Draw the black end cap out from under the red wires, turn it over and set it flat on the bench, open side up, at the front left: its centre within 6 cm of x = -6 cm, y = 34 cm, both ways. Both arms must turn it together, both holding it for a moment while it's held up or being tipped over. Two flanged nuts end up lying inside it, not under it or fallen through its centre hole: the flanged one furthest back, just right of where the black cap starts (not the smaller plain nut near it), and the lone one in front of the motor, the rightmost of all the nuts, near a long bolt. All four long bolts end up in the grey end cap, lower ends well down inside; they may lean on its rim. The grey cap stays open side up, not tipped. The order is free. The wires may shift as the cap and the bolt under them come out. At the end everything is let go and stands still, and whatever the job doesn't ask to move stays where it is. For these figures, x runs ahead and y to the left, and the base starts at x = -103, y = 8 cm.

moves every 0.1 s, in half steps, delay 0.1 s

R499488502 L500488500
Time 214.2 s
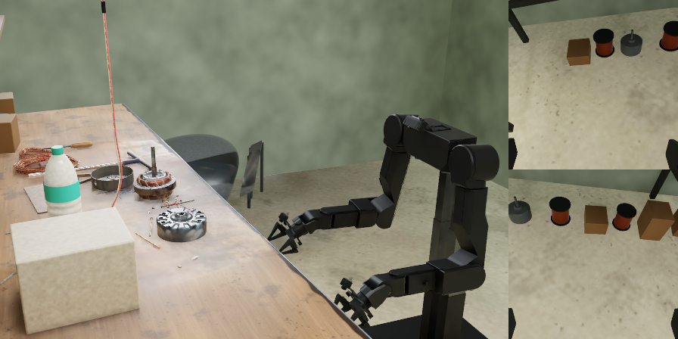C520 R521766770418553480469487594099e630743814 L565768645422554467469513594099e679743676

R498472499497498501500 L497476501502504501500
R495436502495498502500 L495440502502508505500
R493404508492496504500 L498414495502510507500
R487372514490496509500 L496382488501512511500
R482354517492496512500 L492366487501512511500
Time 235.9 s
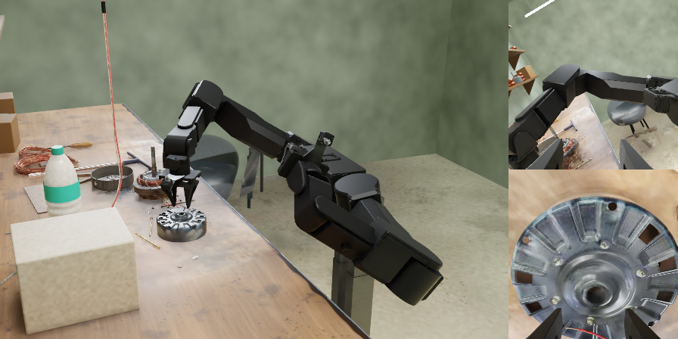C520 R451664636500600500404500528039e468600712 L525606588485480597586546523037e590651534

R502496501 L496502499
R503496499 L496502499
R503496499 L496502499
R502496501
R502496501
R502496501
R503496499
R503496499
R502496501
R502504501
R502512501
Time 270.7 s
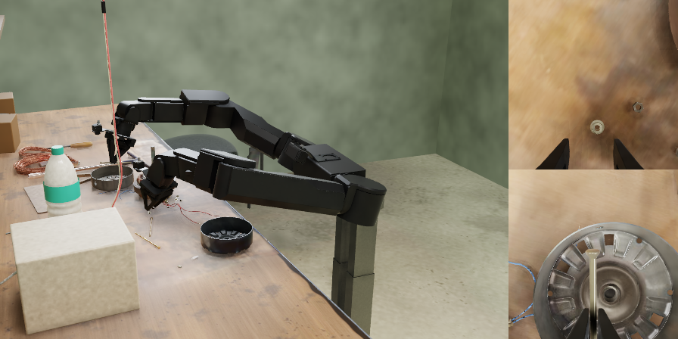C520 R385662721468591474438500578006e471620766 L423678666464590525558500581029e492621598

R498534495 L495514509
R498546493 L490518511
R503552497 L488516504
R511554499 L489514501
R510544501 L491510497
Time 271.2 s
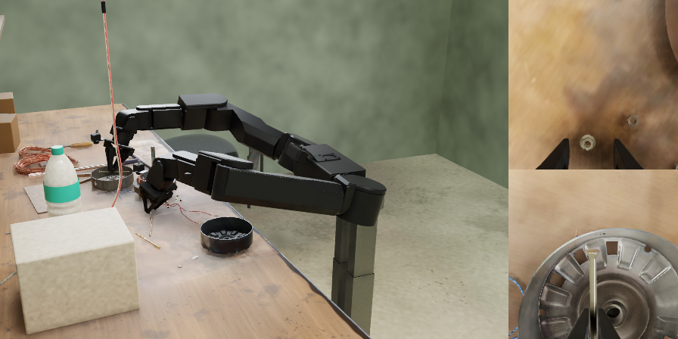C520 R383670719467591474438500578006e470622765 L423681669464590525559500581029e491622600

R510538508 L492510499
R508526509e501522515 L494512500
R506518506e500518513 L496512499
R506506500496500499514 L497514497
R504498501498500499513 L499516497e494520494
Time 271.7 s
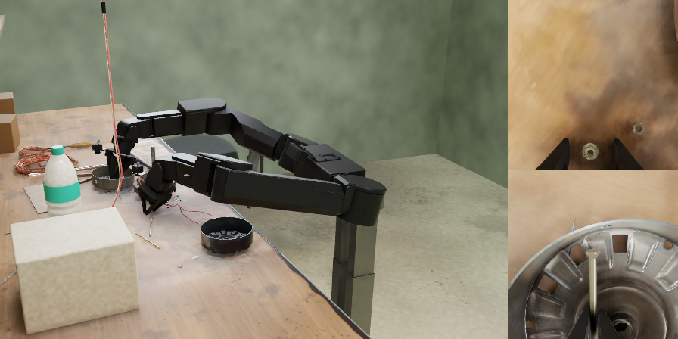C520 R384677720468592476438499578006e469625766 L422683669464590525558501581029e490623600

R504498501498500499510 L499516497501498498470e494520494
R504498501 L503516499504498495470
R504498501 L500516494501498496485
R504498501 L501516492501498496492
R504498501 L501516492501498496492
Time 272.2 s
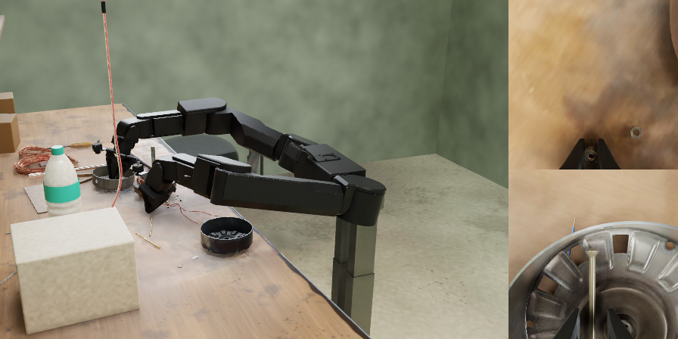C520 R384677719468592476438499578017e469625767 L421683670463589526559501581009e490624600

R504498501 L501516492499498496492
R504488501498500499510 L501516492
R504476501498500499510 L500516494
R519454506500500500506 L501516492
R530430510 L501516492
R550432513497496501500 L501508492
R566456516501496498500 L501502492
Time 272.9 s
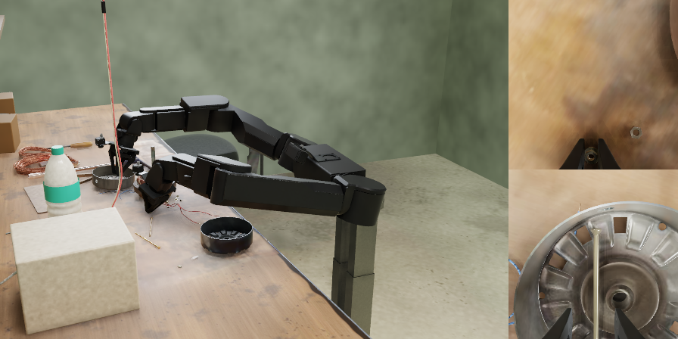C520 R389670722470593478438499578026e472623769 L421683670463589526559501581009e490624600

R569476515502494494500 L501496492
R569486513501492496500 L507476486
R571498514503494497500 L515458480
R574508519504494495500 L518446479503498497492
R570518518504494495500 L529438465503498499492e526476456
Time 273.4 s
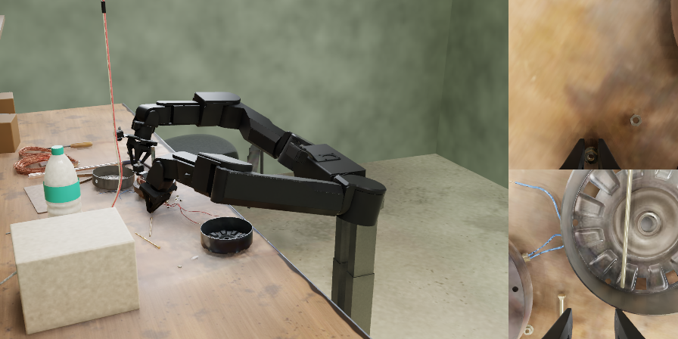C520 R406667727476595479435500576026e482624781 L424679667466591524558501581009e491622597

R564524516506494496500 L540440459501496498492e530476445
R564528516506494496500 L549446455501500498492
R551530511503496497500 L551448456499500497492
R538532507 L555452456
R530536506503498499500 L557456456499500497492
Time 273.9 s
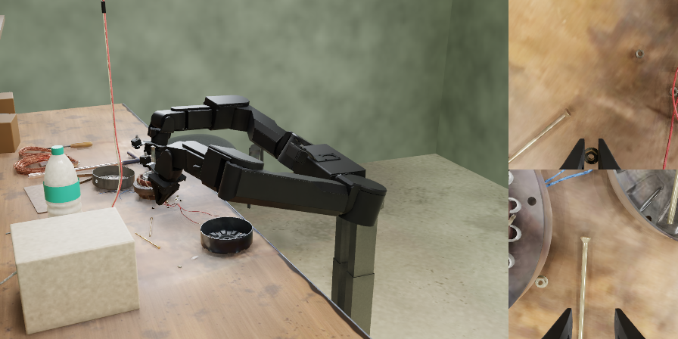C520 R418674730480596482433500574026e489628788 L433670658468592521556501583009e497617588

R521524505 L542470470
R512518502 L539470471501500498492
R506518502 L551470462
R508522503 L557462450501500498492
R507518504 L538466464
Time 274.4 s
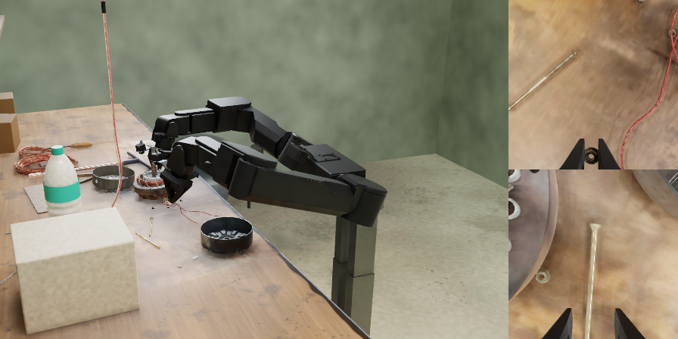C520 R421679731480597483432500574026e491630790 L445665647472594518555500584009e506612578

R505510504 L539472471501500498492
R504506501 L554478466499500496492
R504506501 L562470449499498497492
R504506501 L540472463
R504506501 L540478469500500500492
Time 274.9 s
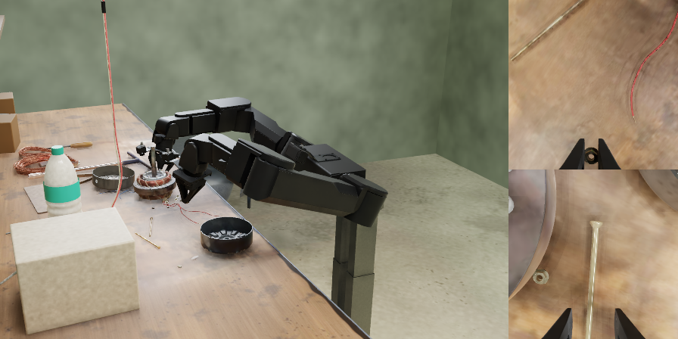C520 R421679731481597483432500574026e491630790 L454661638474595516553500585009e514610569

R504506501 L555482464499502496492
R503504503 L566476449499500496492
R503502503 L538476462e553482469
L542484470500500500492e549484474
L551494463497500497492
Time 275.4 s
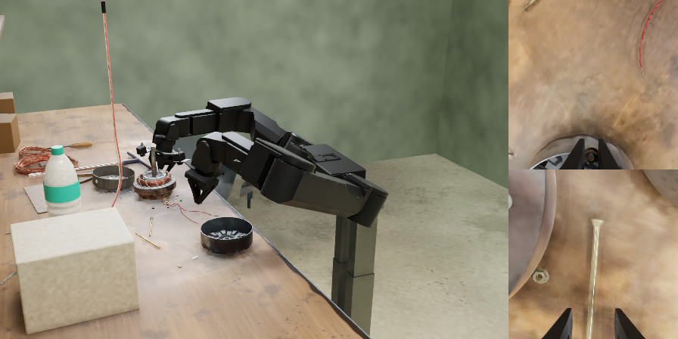C520 R421680731481597483432500574026e491630790 L464658630476596515552500585009e525608561

L556498454498498495492
L541496461
L534502476
L532510481
L528512480
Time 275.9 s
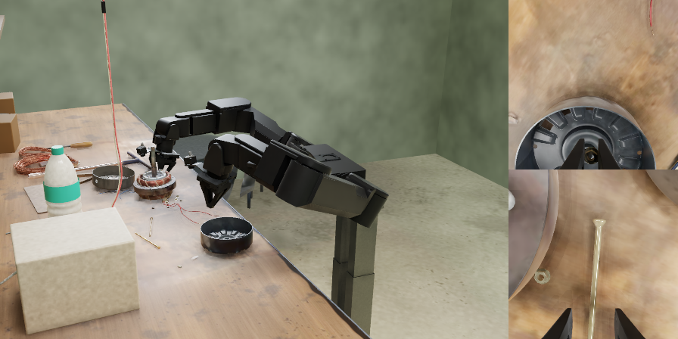C520 R421680731481597483432500574026e491630790 L472659622478597513552501585009e533607556

L523510483501500498492e527492490
L520508486e523490495
L518502485
L512498489
L509504492
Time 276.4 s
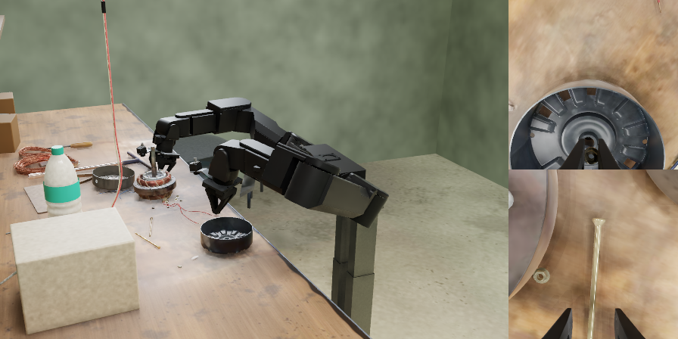C520 R421680731481597483432500574026e491630790 L476661619479597513552500585009e537607554

L508508494
L510514495
L508508494
L506504494
L504502493
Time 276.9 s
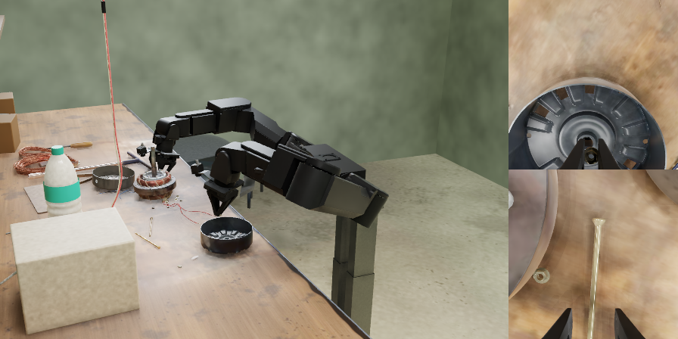C520 R421680731481597483432500574026e491630790 L477663619479597513553500585009e537607554

L504502493
L504502495
L503502499
hold
hold
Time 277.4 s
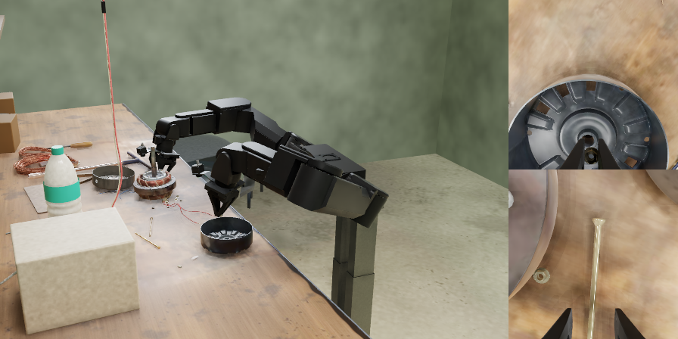C520 R421680731481597483432500574026e491630790 L477663619479597513552500585009e538608553

hold
R496504499 L501512496
R495508496 L500524494
R493514496 L501544492
R494518494 L501554490
R495520496 L504554493
R495516496 L505544498
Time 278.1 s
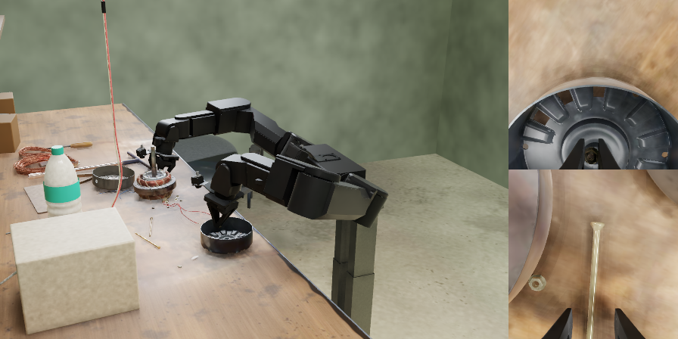C520 R421682731481596482433500574026e490630790 L477672617478597513552500585009e536611552

R495514496 L504526501
R495516496 L504516501
R497520497 L499506502498500499514
R499524497 L500502500498498499510
R498526499 L499500502500500500507
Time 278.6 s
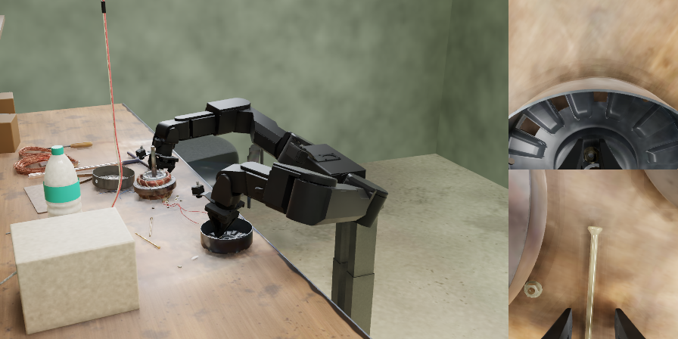C520 R420683730479596481433500574027e490631790 L477677616479597512551500586018e535614551

R500528500 L499500504
R500528500504500495472 L499488502
R502528501504500495472 L499478502
R501528504504502493486e491512497 L501458490504500512500
R502526501504500493495e489510496 L503442478509500522500
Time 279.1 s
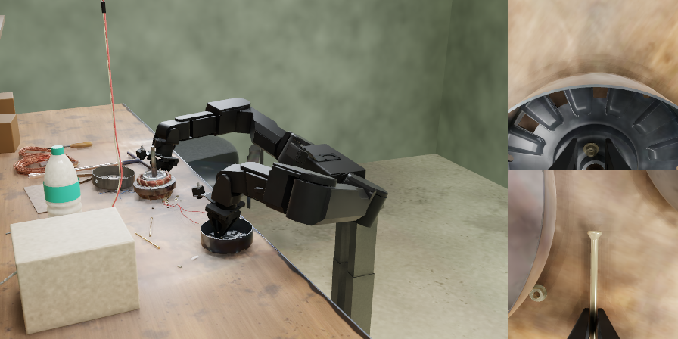C520 R420683729478596481432499573005e490631790 L478677616480597512552500585018e537614550

R501526503502502494495 L509438461512498532500
R503526503503502492495 L512450458513500536500
R502516505503502492495 L519460458511502535500
R501506504502502494495 L519462456511500537500
R494476504 L519460456510500537500
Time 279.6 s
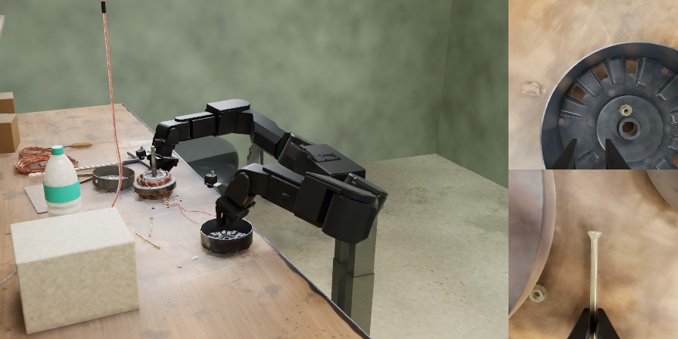C520 R420683729479596482432499574005e490632790 L480667605455587522551505586018e557620541

R487448502 L520460454509502537500
R481450500497502503495 L512470470505500523500
R465438490492502510495 L513474468502500513500
R460432493493502508495 L514468465502504513500
R451420494492504510495 L514458441505496517500
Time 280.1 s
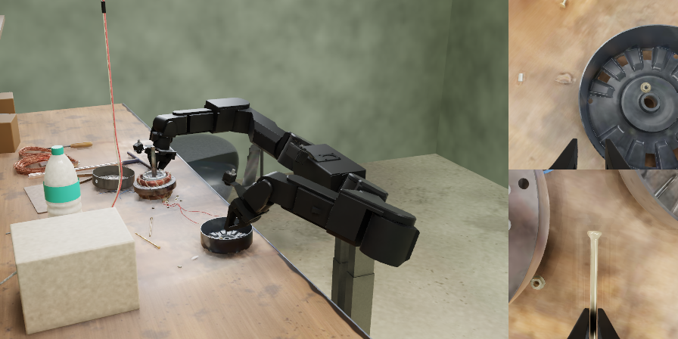C520 R418676731480596482433500574005e489630789 L485662597440575527553512584018e576629536

R443422493490504511495 L511452430506494508500
R439430492490504509495 L512452428506496500500
R437432493490506509495e479458463 L510448427509496499500e538526500
R431438491490504511495e476458460 L509452425510494497500
R425446496492506510495 L510464429511494491500
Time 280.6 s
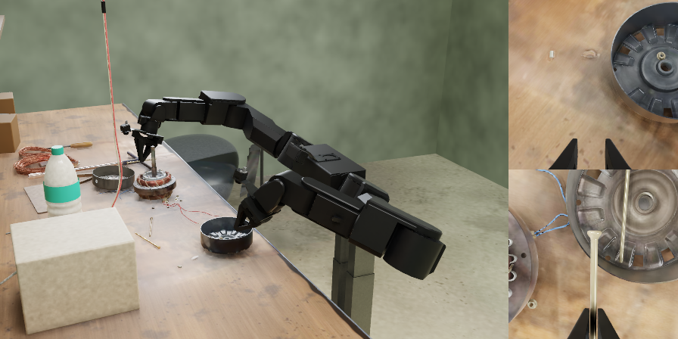C520 R406661729473593476434500575005e485624783 L491655582440574530554510584018e589636536

R425458496492508506495 L509470431510494491500
R424474495492506506495 L503470448508494496500
R424488493491506508495 L500474464506494500500
R432492496492506506495 L501478479
R451494496495504502495 L500480483504498501500
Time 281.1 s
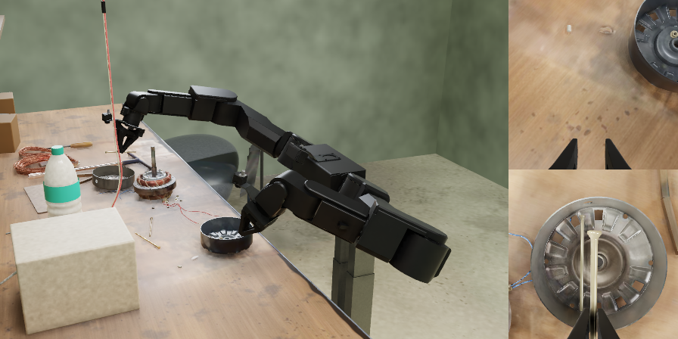C520 R389655729465590473436499577005e477619773 L494653572447578533553501585018e592638536

R462502493495504502495 L498480487
R469510491495502502495 L496480492502498505500
R473514493 L497482497
R475510492 L497482497
R479506488495500502495 L497482497
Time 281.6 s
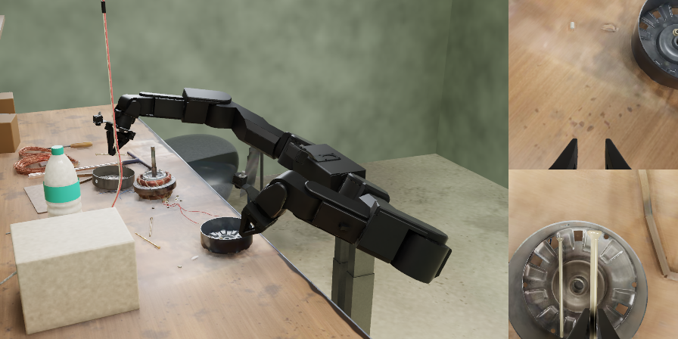C520 R382657729463589472438499578005e473620768 L494653570447578533553500585018e592638536

R483506488 L497482497
R490510492 L497482497
R490510492 L499482497
R492510491 L499486497
R494508492 L499490497
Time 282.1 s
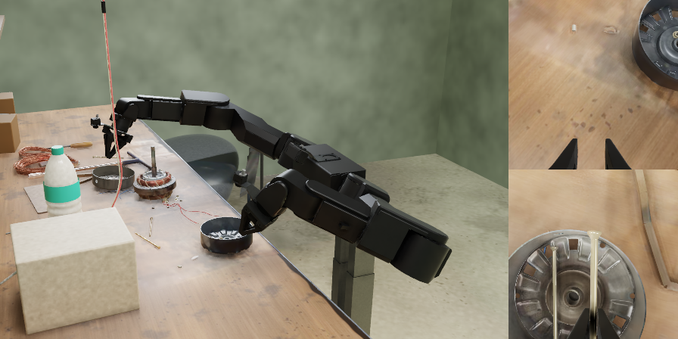C520 R380660729462588471438499578005e471621767 L494652570446578533552501585018e592638536

R494502492 L499492497
R496500492 L499492497
R496500492 L500494500
R496500492 L500494500
R496500492 L500494500
R496500492 L500494500
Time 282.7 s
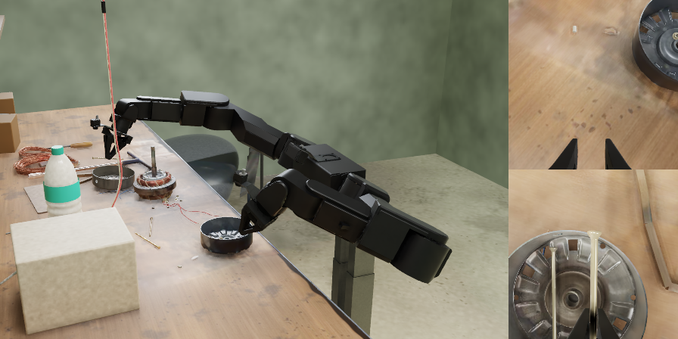C520 R379660728462588470438500578005e471621767 L494651570446577533552500585018e592638536

R496500492 L500494500
R496498492 L500494500
R496496492 L500494500
R498498495
hold
hold
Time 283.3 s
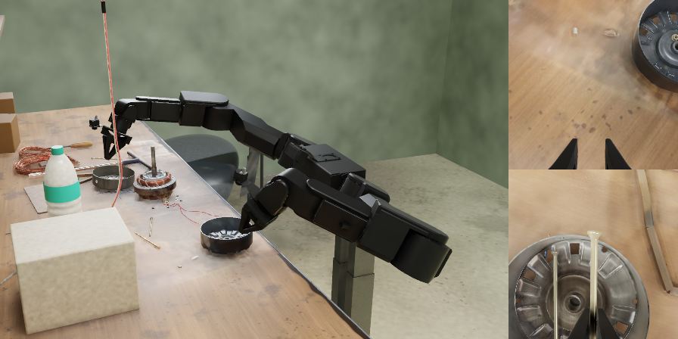C520 R379660727462588470438500578005e471622766 L494650570445577533552500585018e593638536

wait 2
R500514500
R503526499
R508548503
R511562499
R513566511
R513562517506500496495
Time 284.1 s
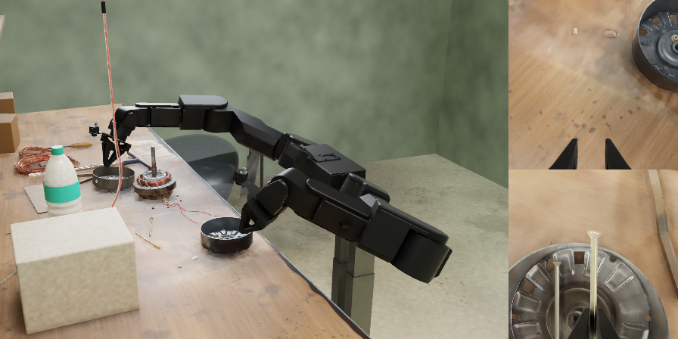C520 R378669725462587468437501578005e470624767 L494650570445577533552500585018e593638536

R511542512
R511528506
R508518507503500499514
R508514509503500499513
R507512511503500499511
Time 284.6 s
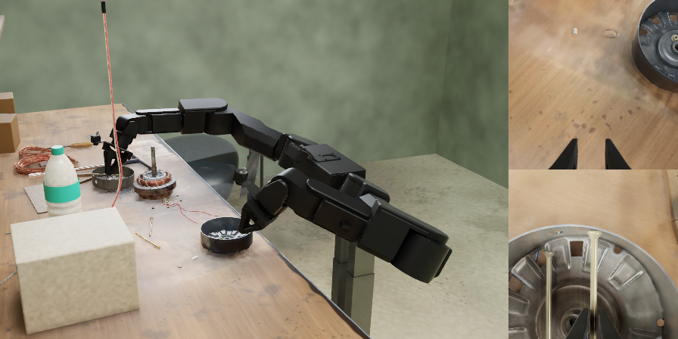C520 R379673726462587469437500578011e470626768 L494650570445577533552500585018e593638536

R507512511
R507510511
R507512511
R508500509503500499510
R508488509503500499510
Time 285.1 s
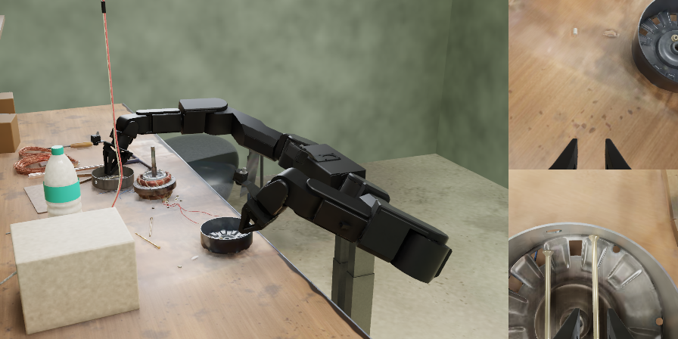C520 R379673726462587469437501578019e470626768 L494650570445577533552500585018e593638536

R513456494504494499506
R518426479506488502500
R527404452504478506500e508472494
R538404426507466504500e503470484
R541428425509466505500
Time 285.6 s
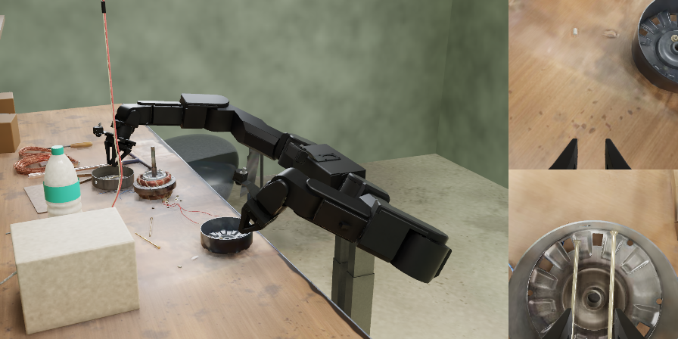C520 R385661721468590470428498569026e471622767 L494650570445577533552500585018e592638536

R540442433509472505500
R544454439508472503500
R544458439508472503500
R545462435508472503500
R547464431508472503500e507458473
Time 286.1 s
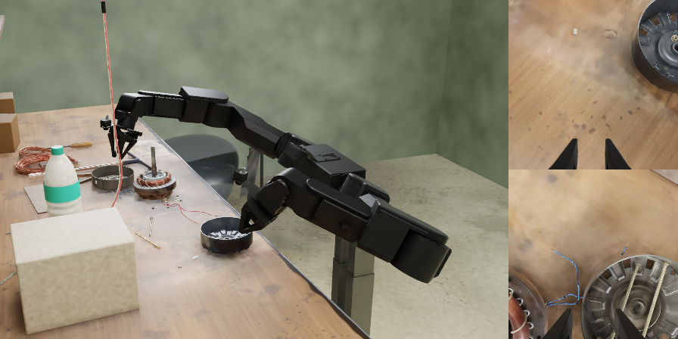C520 R393652708474592470415494553026e471617763 L494650570445577533552500585018e592638536

R549470432509472503500e510456472
R548478440513474505500
R550486439510474501500
R552492440510474501500
R552488435509472503500e507464467
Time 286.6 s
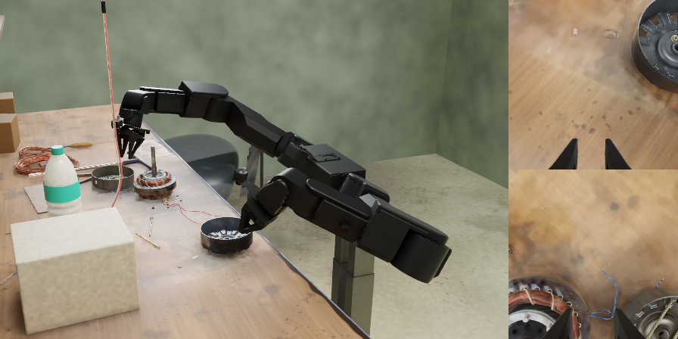C520 R403648692480593471406491533026e470610756 L494650570445577533552500585018e592638536

R554490434510470501500e507462462
R549496438514474503500
R549506438512474502500
R548510440512474502500
R547512438510472501500
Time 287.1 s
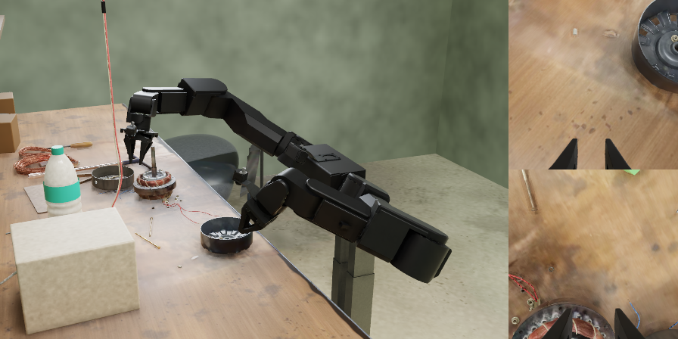C520 R414647675486596474401488509026e470605745 L494650570445577533552500585018e592638536

R547514436510472501500
R545520435511474499500e497482448
R543528436511472499500e495484441
R537530441513474500500
R534526444512476502500
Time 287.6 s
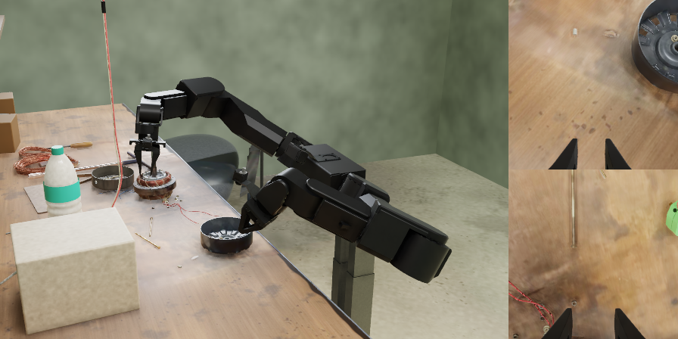C520 R423650660491597477402488487027e468602734 L494650570445577533552500585018e592638536

R526534441511476499500
R523536438510474501500
R517532438509478503500
R513532439510478501500e496506420
R504534438510476501500e498510415
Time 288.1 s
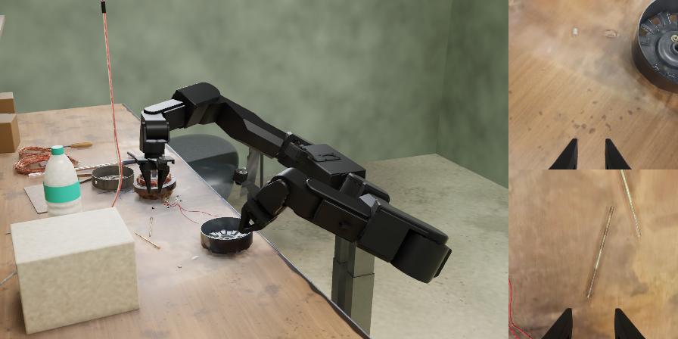C520 R431658644496599484407490463027e465604718 L494650570445577533552500585018e592638536

R497538442509480503500
R489544446508482503500
R483542450508482501500
R481536449508484503500e504532415
R485522463503490503500e509518437
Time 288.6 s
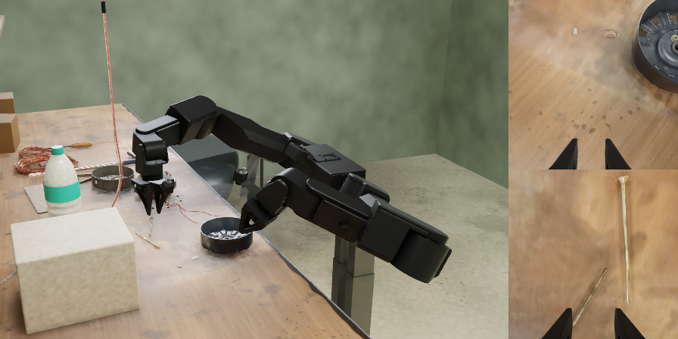C520 R432668629499600491418494443027e463610698 L494650570445577533552500585018e592638536

R481520483505496504500
R479526495505498504500
R478532497504500501500
R488526492504496501500
R493518489
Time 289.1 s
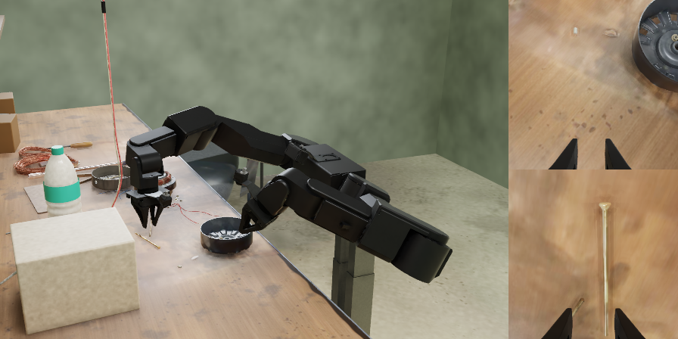C520 R430674624499600493422495438027e463615688 L494650570445577533552500585018e593638536

R492514493
R492508497501498503500
R494510500
R496514499
R497518501
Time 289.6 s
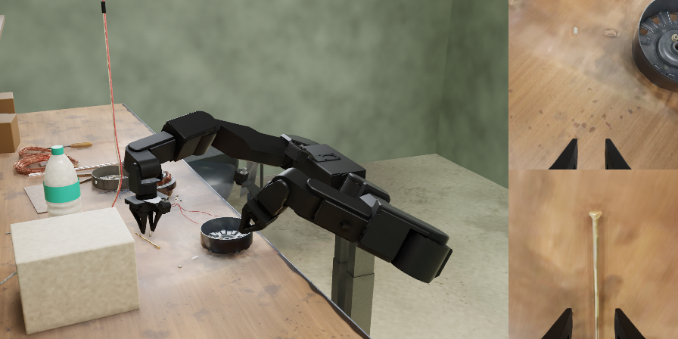C520 R429677622498600493423494437027e463618685 L494650570445577533552500585018e593638536

R499514502
R499506502
R499502504
R499502504
R499502504
R499502504
R499502504
R499502504
R499502504
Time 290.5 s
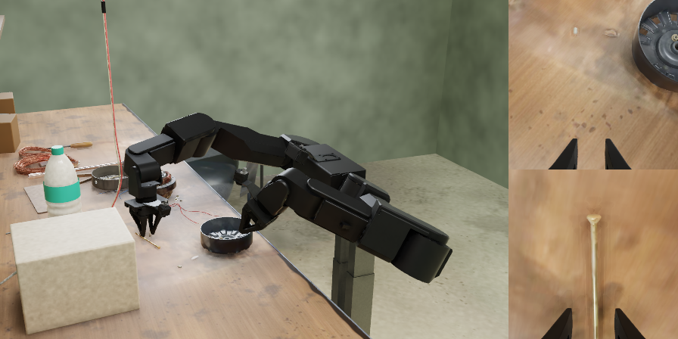C520 R428679622499600493423495437027e463619685 L494650570445577533552500585018e593638536

hold
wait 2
R499506502
R499512502502496501500
R503518499
R501522496501496498500
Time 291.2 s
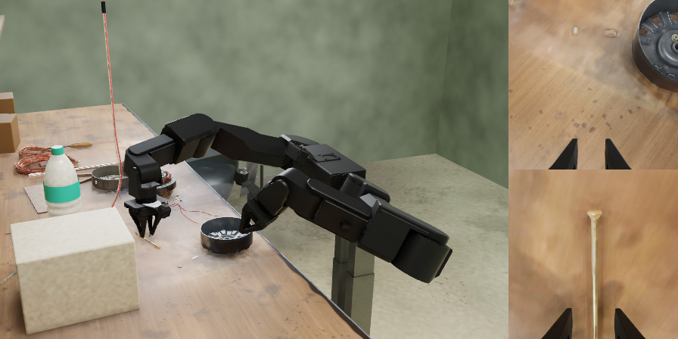C520 R428680622497600494423494436027e462620685 L494650570445577533552500585018e593638536

R501518496
R499514496
R499510497
R501514498
R500518500500502500488
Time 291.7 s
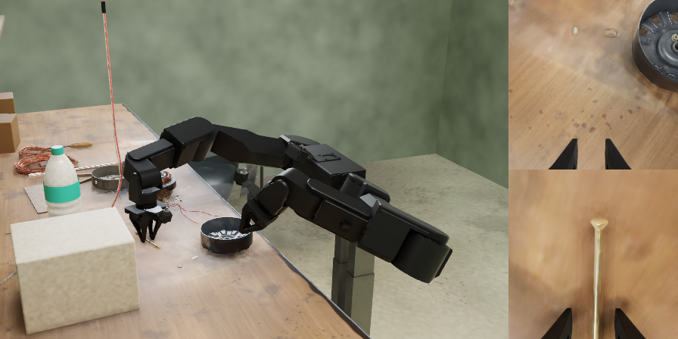C520 R428683621498600494425494434027e461622685 L494650570445577533552500585018e593638536

R501520503501502498487
R505518504501498496487
R506518502501498496494
R503518503
R501518504
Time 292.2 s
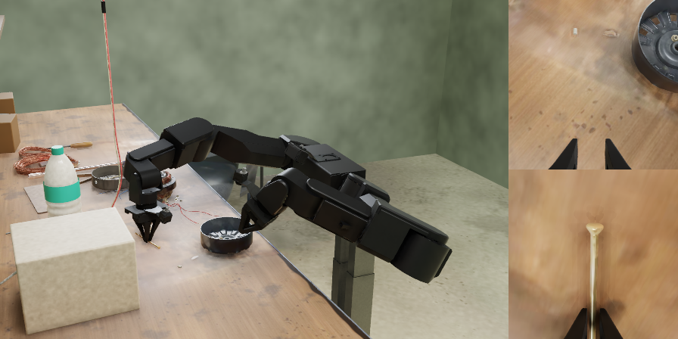C520 R428683621498600493425494434008e461622685 L494650570445577533552500585018e593638536

R501518504
R501518504
R500516506
R500516506
R501516504
R502516505
R501516504
R503518503503500499492
R501516504503500499492
R502516505503500499495
R502516505503500497495
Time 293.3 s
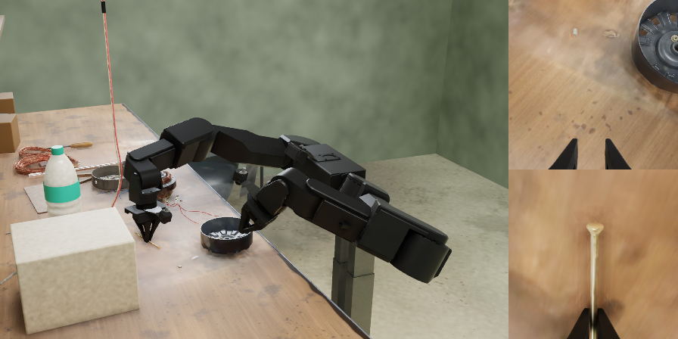C520 R428683621497600493425493435005e461622685 L494650570445577533552500585018e592638536

R502516505503500497495
R500516506
R499518508
R500510506
R500504506
R499486510
R501468511
R506444532499512504495
R512422551496522505495
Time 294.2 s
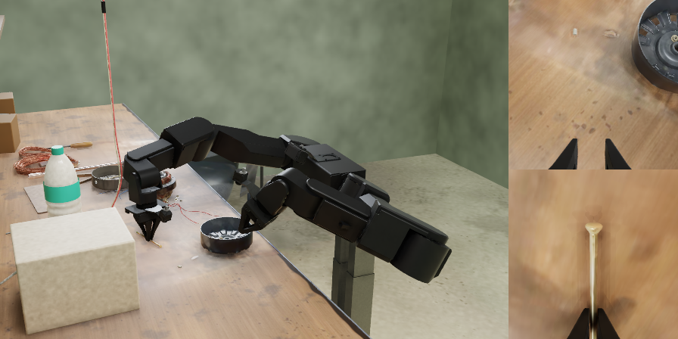C520 R429682622500600494423496437005e462621687 L494650570445577533552500585018e592638536

R521424575496520501495
R512448580497522503495
R525464574498520499495
R528466573499520497495
R519460572496520501495
